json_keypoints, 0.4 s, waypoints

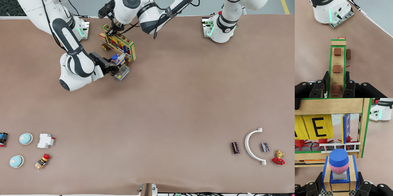R 282 -178 107, -66 57 -49, 65 76 0, 64. L 154 -179 226, -31 -40 -87, -78 63 -1, 32. Camera 861 37 1038, -35 -2 -94, -1 100 -2
{"right": {"points": [361.9, -246.2, 165.5, 254.9, -210.4, 106.9, 309.3, -146.1, 107.2]}, "left": {"points": [190.6, -131.7, 329.7, 133.4, -162.9, 225.6, 174.1, -195.6, 226.1]}}

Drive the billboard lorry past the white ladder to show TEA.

{"right": {"points": [360.8, -249.8, 165.4, 268.4, -197.7, 105.2, 297.2, -164.9, 105.3]}, "left": {"points": [150.5, -183.5, 327.2, 105.7, -223.7, 222.8, 121.6, -236.4, 222.9]}}
